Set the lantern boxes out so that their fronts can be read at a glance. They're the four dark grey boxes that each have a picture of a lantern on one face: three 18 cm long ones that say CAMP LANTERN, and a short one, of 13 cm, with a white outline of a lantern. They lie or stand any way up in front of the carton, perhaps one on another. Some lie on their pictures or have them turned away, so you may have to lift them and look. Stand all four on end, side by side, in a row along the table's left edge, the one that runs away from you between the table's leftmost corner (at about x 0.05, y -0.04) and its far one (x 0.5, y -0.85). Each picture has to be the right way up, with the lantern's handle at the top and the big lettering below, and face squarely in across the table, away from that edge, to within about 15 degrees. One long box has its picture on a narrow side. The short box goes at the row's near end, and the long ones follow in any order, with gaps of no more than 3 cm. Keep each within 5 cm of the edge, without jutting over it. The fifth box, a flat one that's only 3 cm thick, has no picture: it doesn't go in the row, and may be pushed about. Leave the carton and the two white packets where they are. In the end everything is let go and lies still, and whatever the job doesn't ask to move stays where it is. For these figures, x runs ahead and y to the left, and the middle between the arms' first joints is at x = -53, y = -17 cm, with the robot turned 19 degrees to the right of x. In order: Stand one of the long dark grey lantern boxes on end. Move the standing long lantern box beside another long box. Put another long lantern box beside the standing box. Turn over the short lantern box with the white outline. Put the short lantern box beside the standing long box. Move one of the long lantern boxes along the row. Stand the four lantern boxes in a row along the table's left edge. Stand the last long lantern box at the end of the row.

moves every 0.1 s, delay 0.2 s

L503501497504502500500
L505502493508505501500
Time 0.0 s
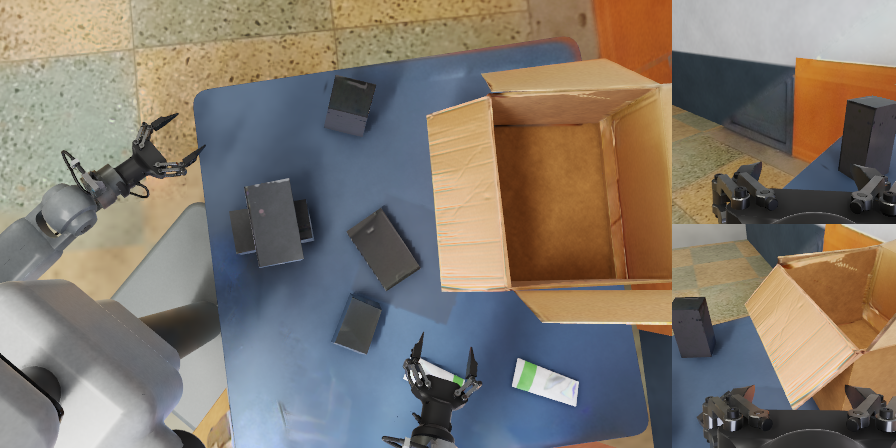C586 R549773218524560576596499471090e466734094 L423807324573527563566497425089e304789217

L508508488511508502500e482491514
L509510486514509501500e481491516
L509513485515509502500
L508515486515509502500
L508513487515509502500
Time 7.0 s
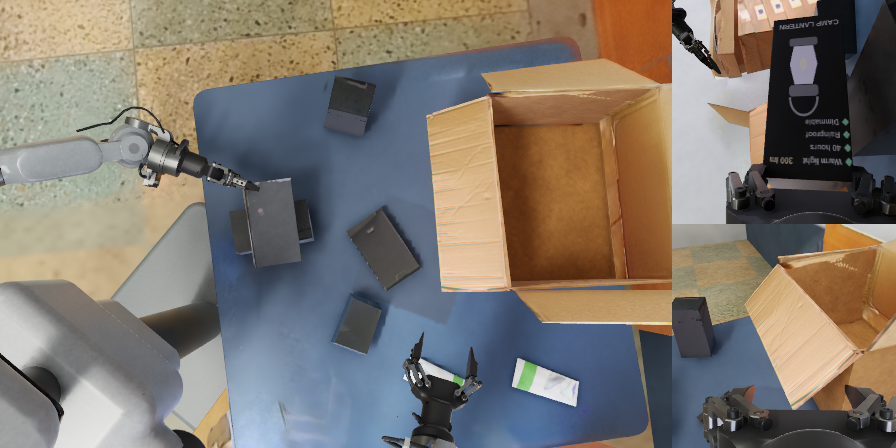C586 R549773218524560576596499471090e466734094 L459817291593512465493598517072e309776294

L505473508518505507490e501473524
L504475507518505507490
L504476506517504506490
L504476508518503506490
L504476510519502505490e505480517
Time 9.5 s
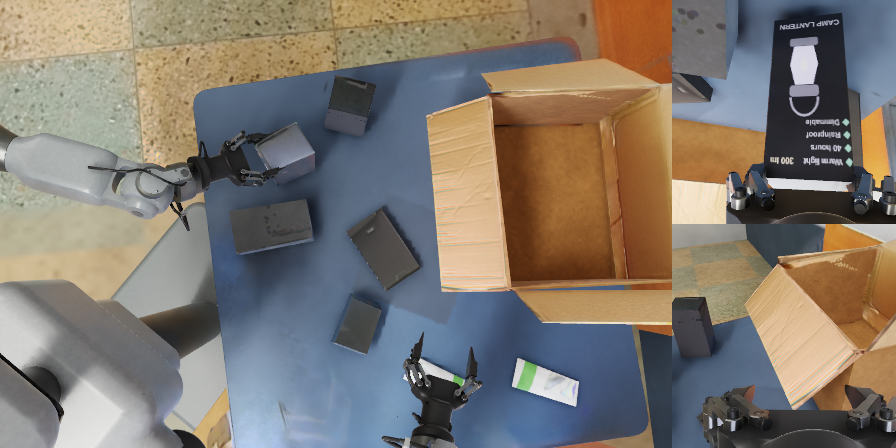C586 R549773218524560576596499471090e466734094 L469814312580549534459502591071e323769309

L499508505502499500490
L499507504
L499506503
L499506504
L498506504
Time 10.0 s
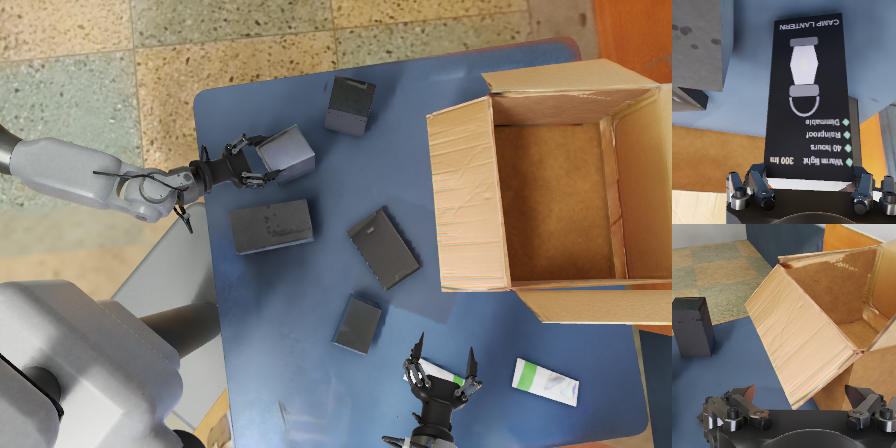C586 R549773218524560576596499471090e466734094 L469817312580548535459501591071e323771309

L499505504
L498504503502499500519
L498504503501499501519
L498503503501499501517
L498502504501499501505
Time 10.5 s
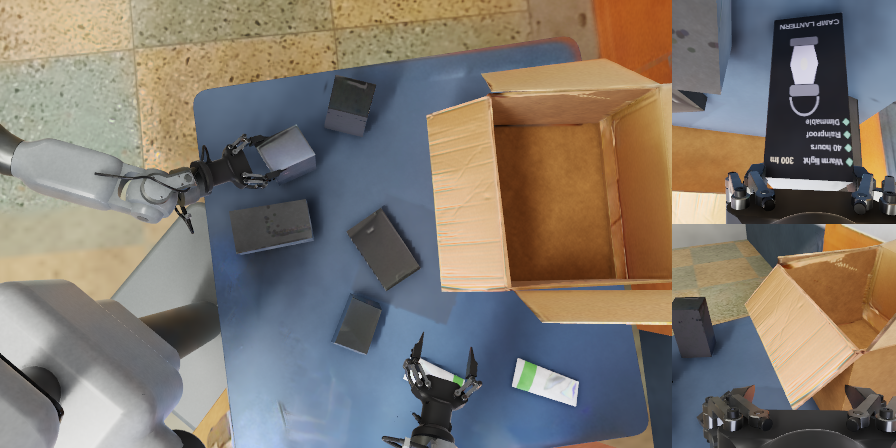C586 R549773218524560576596499471090e466734094 L469818312580548536459501591084e323771308

L498502504
L498503504
L498503503
L499502502
hold
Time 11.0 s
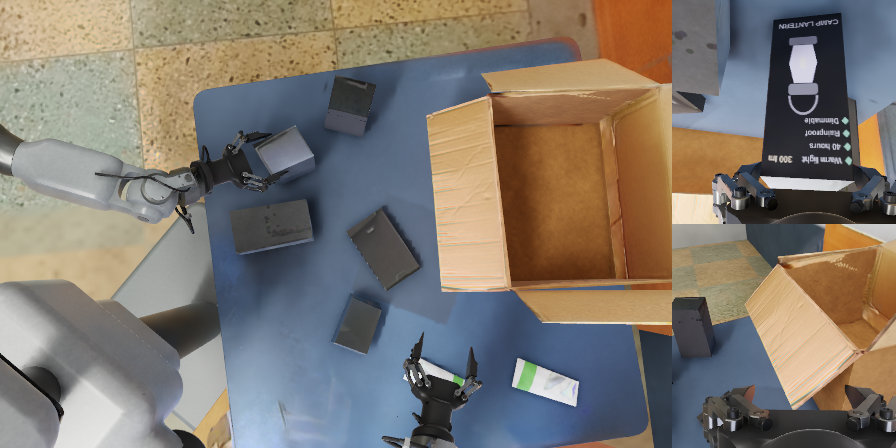C586 R549773218524560576596499471090e466734094 L469818313580548536458501591089e323771308

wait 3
L494496497
L488492495
L483489491
L482487489
L485486489497502501500
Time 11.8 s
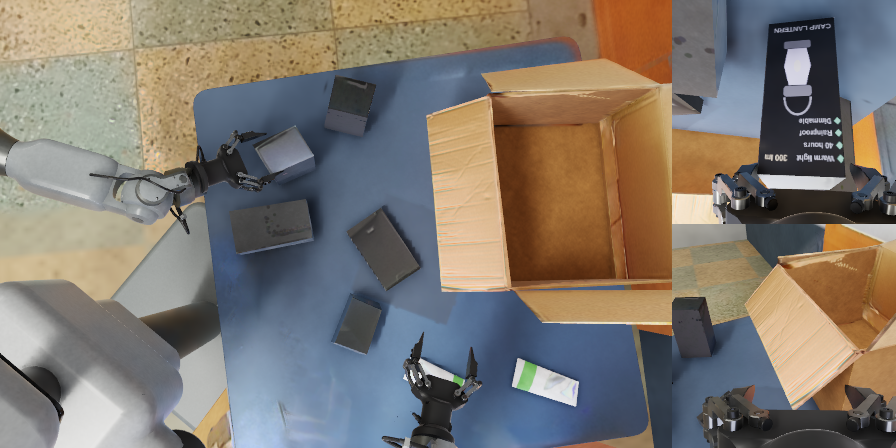C586 R549773218524560576596499471090e466734094 L464817312579548537458499591089e320769308

L489485491495503502500
L496484496494505503500
L501486498493507505500
L506487503492508508500
L509488505491508510500
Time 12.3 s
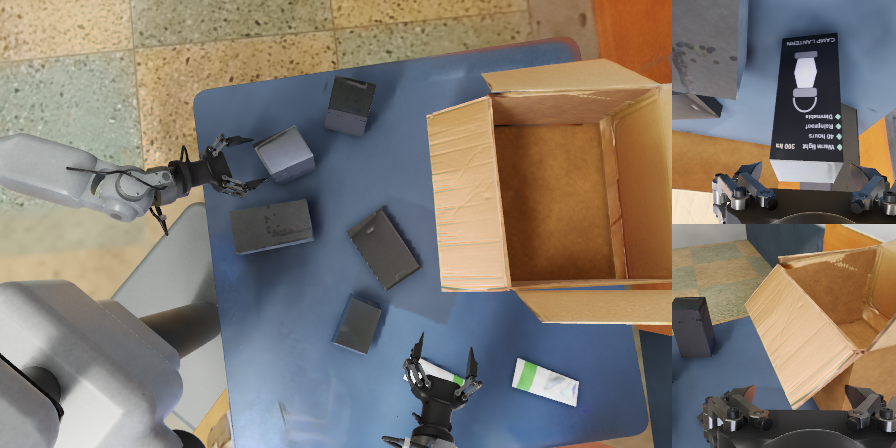C586 R549773218524560576596499471090e466734094 L459812308578557526464506593089e316762310

L512488508492507512500
L512490508493507513500
L512490508495505514500e537481523
L511492509497504516500e543451534
L510493507499502517500
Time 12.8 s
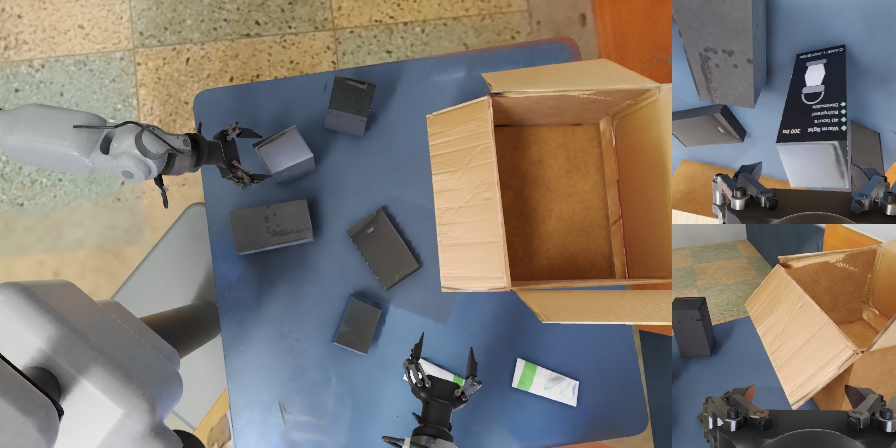C586 R549773218524560576596499471090e466734094 L463808309564577506475513596089e327754318

L507495511501499516500
L505497506501499511500e533456514
L504498507502497511500e534463509
L504500506501494514500
L506498504501496509500
